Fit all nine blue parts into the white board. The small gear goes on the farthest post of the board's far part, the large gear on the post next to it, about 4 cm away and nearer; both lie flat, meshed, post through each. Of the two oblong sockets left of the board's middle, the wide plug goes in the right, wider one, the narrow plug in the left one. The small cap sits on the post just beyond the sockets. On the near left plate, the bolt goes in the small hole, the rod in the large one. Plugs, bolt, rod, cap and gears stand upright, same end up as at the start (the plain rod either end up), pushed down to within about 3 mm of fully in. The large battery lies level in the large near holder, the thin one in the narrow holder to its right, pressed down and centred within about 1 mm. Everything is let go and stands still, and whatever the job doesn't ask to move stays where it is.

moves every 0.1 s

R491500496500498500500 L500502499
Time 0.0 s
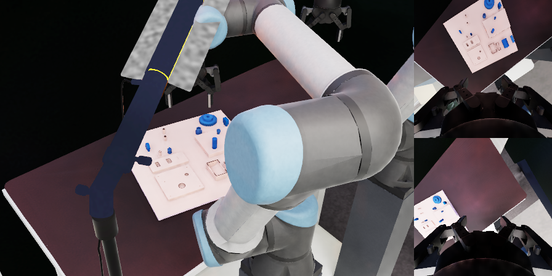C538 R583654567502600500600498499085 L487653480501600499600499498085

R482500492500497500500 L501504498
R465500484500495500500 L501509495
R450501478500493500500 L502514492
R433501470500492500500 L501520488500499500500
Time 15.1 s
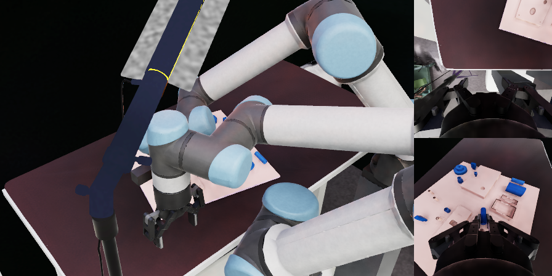C538 R487723508536577553583500444015 L480696417502600500575499566085

R503486507487498507490
R504488509478496511490
R505489512471494515490
R505491514464493519490
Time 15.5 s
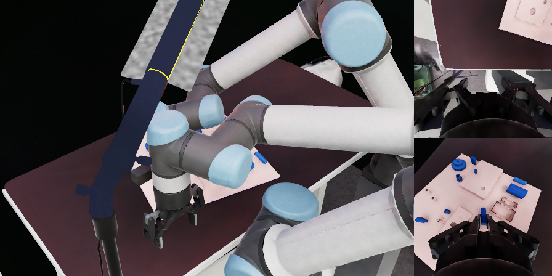C538 R489721510529587540584497446015 L480696417502600500575499566085

R505491515460492522490
R505492514456491524490
R504492514454491525490
R503493512454490526490
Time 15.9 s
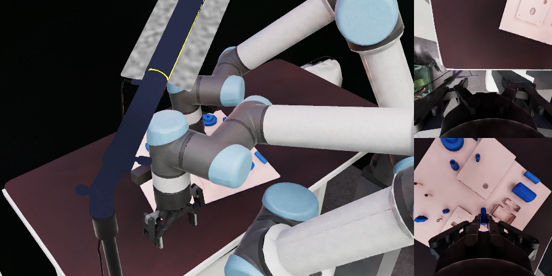C538 R490720513511599507588494453015 L480696417502600500575499566085

R503494510454490526490
R502494509456491525490
R502495509458492524490
R501495507462493521490
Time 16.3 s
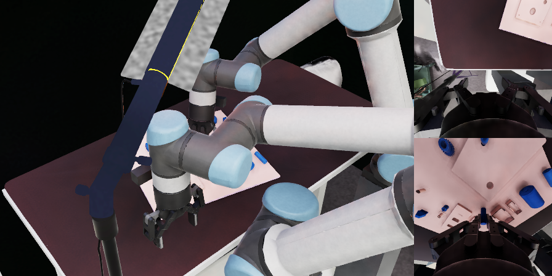C538 R491720515492595470592495462015 L480696417502600500575499566085

R501495505466494519490
R500496504476496514490
R500498502484497509490
R500500501491498505490
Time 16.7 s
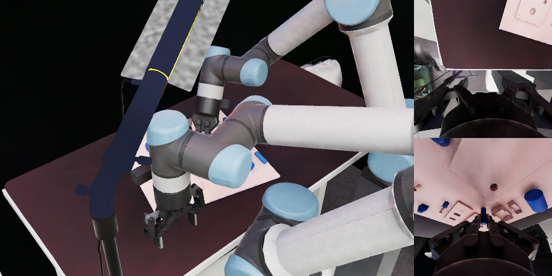C538 R491719516482584449594500466015 L480696417502600500575499566085

R501501501496499502490
hold
hold
hold
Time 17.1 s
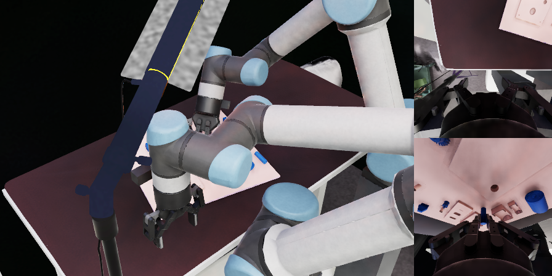C538 R492719517481583447594500467015 L480696417502600500575499566085

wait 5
R499500499
R498501498
R498502498
R498503499
R498503499
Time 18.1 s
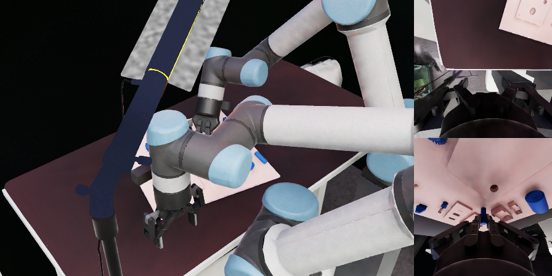C538 R492720516482583447594499467015 L480696417502600500575499566085

R499503500
R499502500
hold
hold
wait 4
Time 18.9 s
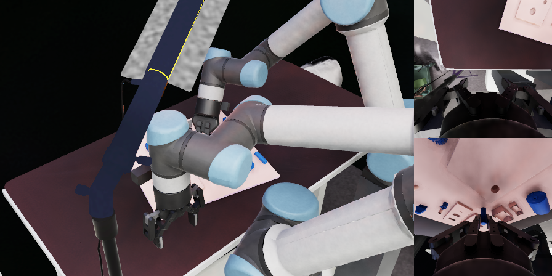C538 R491720516481583447594500467015 L480696417502600500575499566085

hold
R500500499500500500514
R500500499500500500513
R500500500500500500513
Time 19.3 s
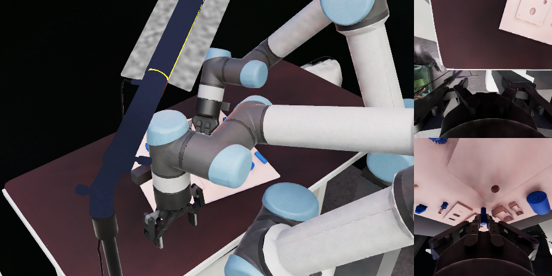C538 R491720516481583447594500467018 L480696417502600500575499566085

R500500500500500500513
R501498501500500500507
R501495503
R502491506
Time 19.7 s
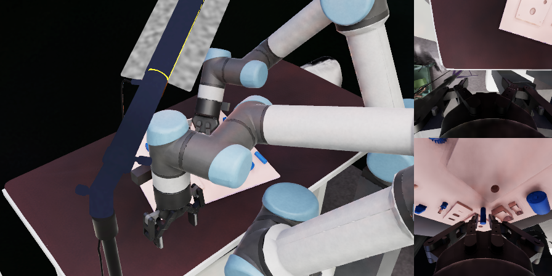C538 R492720516482583447594500467028 L480696417502600500575499566085

R503487508
R502485508
R500484506
R499485504
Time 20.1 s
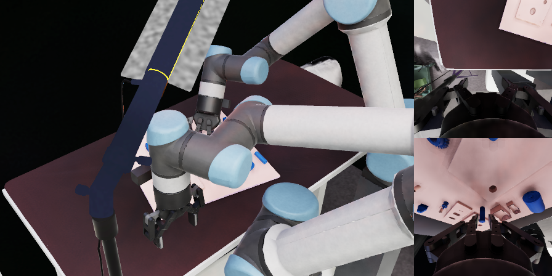C538 R492718517482583447594499467028 L480696417502600500575499566085

R498485502
R498485502505495501500
R498486501509489501500
R497487500515482502500
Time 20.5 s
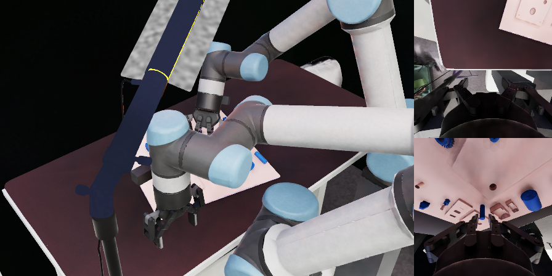C538 R492716517484584448596500470028 L480696417502600500575499566085

R497488499519476502500
R497490498523471502500
R496491497526467502500
R496492497528465503500
